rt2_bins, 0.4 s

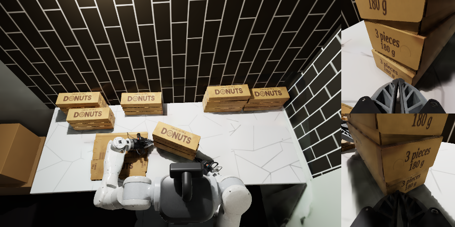R 270 -96 31, 74 51 -44, 57 -82 1, 0. L 389 192 33, 28 -81 -51, -95 -30 -4, 0. Camera -141 44 1348, 50 2 -87, 0 -100 -2

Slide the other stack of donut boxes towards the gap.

0 130 132 128 128 128 128 255 127 125 128 128 128 128 255
